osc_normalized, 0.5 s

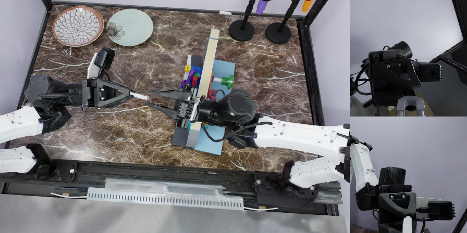R 113 33 383, 5 96 28, 86 -19 48, 22. L 129 91 369, -7 -95 31, -43 31 85, 24. Camera -156 -26 926, 39 1 -92, 6 -100 2

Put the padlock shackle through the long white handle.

[-0.002, 0.004, 0.001, 0.000, 0.000, 0.000, 0.54, 0.000, 0.000, 0.000, 0.000, 0.000, 0.000, 0.71]
